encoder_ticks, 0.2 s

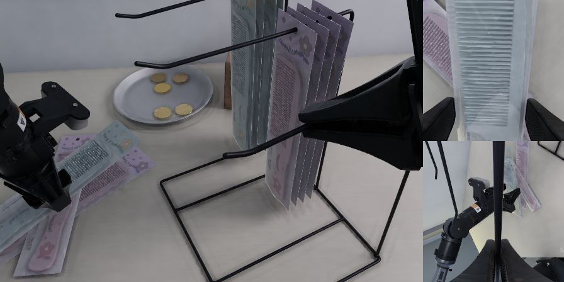R joints 7 51 -38 60 48 29, 197 -105 283, 43 78 -46, -43 -27 -86, 4. L joints -20 100 -55 7 38 21, 324 207 63, 21 1 -98, -69 -71 -16, 60. Camera 5 -34 450, 72 3 -69, 0 -100 -4
2129,2624,1616,2736,2594,2375,4,1815,3189,1427,2122,2485,2288,60

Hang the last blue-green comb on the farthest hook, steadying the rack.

2129,2624,1616,2736,2594,2375,0,1797,3072,1516,2217,2356,2220,55
